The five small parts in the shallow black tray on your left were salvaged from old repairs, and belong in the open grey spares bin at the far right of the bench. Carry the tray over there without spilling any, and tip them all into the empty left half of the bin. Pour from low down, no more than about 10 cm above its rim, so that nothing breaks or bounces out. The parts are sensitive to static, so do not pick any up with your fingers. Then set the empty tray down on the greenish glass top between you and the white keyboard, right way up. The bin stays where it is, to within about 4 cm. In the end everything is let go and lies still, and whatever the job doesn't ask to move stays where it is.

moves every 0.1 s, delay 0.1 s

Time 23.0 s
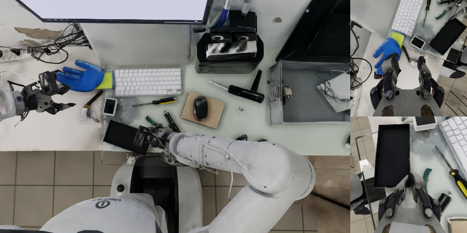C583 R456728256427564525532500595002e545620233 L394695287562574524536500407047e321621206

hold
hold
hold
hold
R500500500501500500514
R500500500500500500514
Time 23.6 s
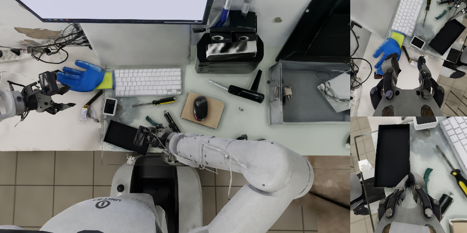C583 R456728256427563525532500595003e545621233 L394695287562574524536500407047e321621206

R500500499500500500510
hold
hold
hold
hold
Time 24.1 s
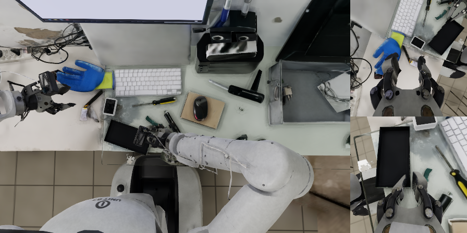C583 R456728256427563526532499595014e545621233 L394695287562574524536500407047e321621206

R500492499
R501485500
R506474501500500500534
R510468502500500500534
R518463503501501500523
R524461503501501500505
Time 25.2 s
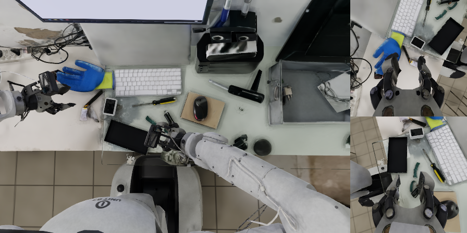C583 R471705255427564524532500595048e558604210 L394695287562574524536500407047e321621206

R504496502
hold
hold
hold
hold
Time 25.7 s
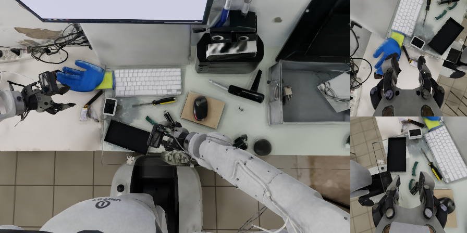C583 R472703256427563525532500595048e559603207 L394695287562574524536500407047e321621206

hold
hold
hold
hold
hold
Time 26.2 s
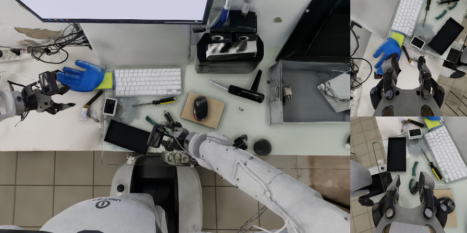C583 R472703256427563525532500595048e559603207 L394695287562574524536500407047e321621206

hold
hold
hold
hold
hold
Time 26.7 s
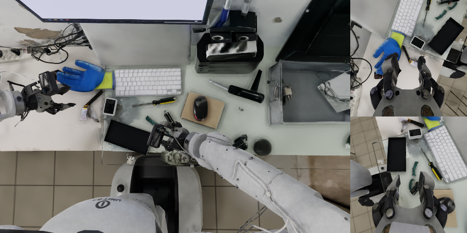C583 R472703256427563525532500595048e559603207 L394695287562574524536500407047e321621206

done
